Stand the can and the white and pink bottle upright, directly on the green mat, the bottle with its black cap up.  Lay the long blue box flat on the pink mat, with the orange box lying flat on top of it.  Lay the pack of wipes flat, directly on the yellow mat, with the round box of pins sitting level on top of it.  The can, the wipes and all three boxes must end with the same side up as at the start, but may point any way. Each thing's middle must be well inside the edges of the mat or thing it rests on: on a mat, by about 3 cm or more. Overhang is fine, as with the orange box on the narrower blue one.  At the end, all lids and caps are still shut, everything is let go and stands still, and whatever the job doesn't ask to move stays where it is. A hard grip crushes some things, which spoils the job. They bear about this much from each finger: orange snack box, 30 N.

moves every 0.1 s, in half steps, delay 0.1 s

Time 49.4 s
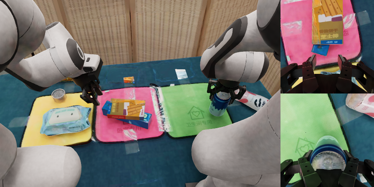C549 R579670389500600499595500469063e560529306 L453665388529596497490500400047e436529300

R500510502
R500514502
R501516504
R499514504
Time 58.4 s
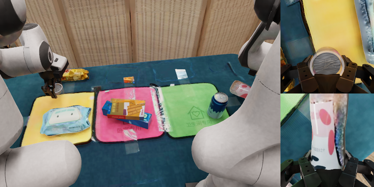C549 R626678399505600498562499579062e572537333 L400679412500600500486500401059e422538328

R471438502486496470490 L529434443
R471446504484496466490 L530458437
R471448506484496468490 L530470439
R473446509484496468490 L532486440
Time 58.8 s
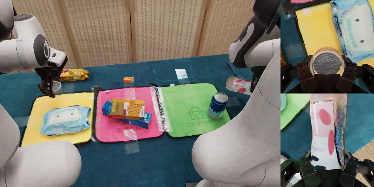C549 R619667400526596488558495581062e566533325 L406666400500600499486500401059e427531311

R471442508484494466490 L534494438
R467446508482494465490 L532500438
R463452509482496465490 L532502441
R460462511482496465490 L526510451
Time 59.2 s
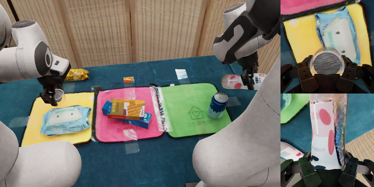C549 R612657402549585478553492585062e562532323 L412665387500600499486499401059e431529299

R456470515482496465490 L525518459
R450482514480496467490 L516532472
R448486516480496467490 L512538483
R445490517480498465490 L505540495
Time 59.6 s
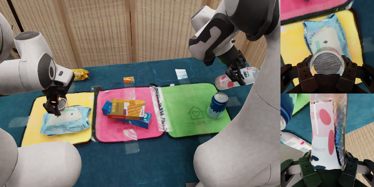C549 R602653404568567470547492588062e556535330 L416670379500600499486499401059e432529296

R445490517480498465490 L504540501
R443490517480498467490 L502524502
R443490519480498467490 L502510502
R444488515480498467490
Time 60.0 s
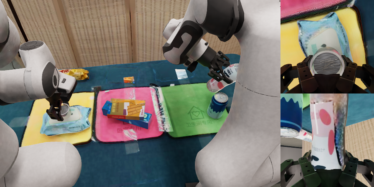C549 R590652407582544464543494590062e546542343 L416677379500600499486499401059e431529302

R443490519480498467490
R443490517480500467490
R445488517480502467490
R452502516481502471490
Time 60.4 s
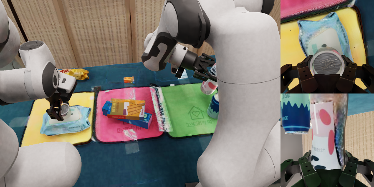C549 R578652410590518460541497591062e535554354 L416676379500600500486500401059e431529302

R458510513485500478490
R477506507492500487490
R490506503495502493490
R496508501
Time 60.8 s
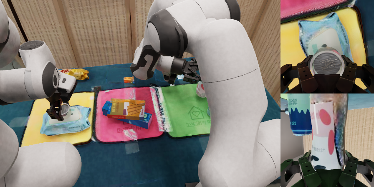C549 R571655412592502460540500592062e528566361 L416676379500600500486500401059e431529302

R496516501497502496490
R494512501
R496504501
R498500502
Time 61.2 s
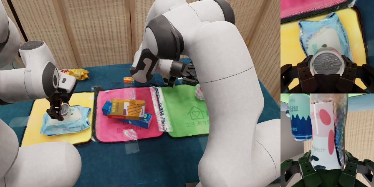C549 R570659412591500460540501591062e526570363 L416676379500600500486500401059e431529302

R500504500
R500510498
R500510498
hold
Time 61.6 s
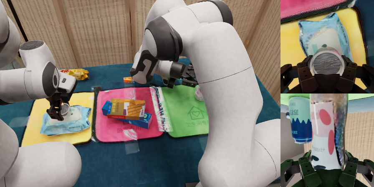C549 R570661412591500460540501591062e526571364 L416676379500600500486500401059e431529302

hold
hold
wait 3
R498498500500500498523 L500500500500500500526
R500498500500500498523 L500498500500500500526
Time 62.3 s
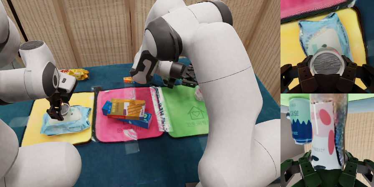C549 R570662412591500459541501591062e526572365 L416676379500600500486500401059e431529302

R500498502500500500523 L500498500500500500526
R498502504500500502516 L500498500500500500519
R492504503500500502508 L500488500500500500510
R485504504 L500478500
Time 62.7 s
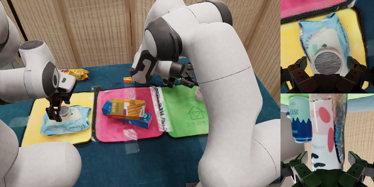C549 R570661412591500459541501591085e526572365 L416676379500600500486500401084e431529300

R468504514 L500450500
R457504519 L500436500
R455504521 L500434500
R474502511 L500464498
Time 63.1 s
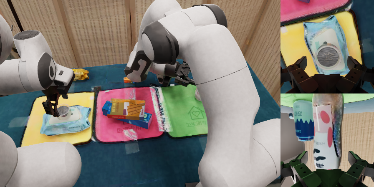C549 R565661415591500459541501591085e524574365 L417668379500600500486500401085e433529292

R479502509 L500476500
R477504509 L498474500
R470504512 L498466502
R475504509 L498470500
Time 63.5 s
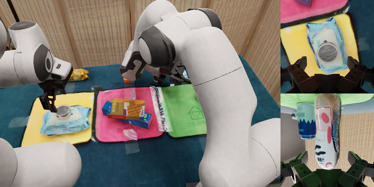C549 R558661418591500459541501591085e522578366 L417659379500600500486500401085e434529285

R489504505 L498488500
R491502505
R489502505
R485504506 L500498500
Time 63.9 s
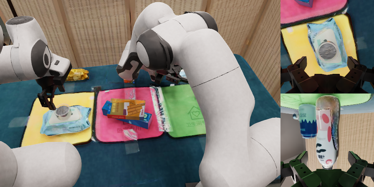C549 R555661419591500459541501591085e520580366 L417657379500600500486500401085e435529282

R483504504
R485504504
R489502505
R494502503
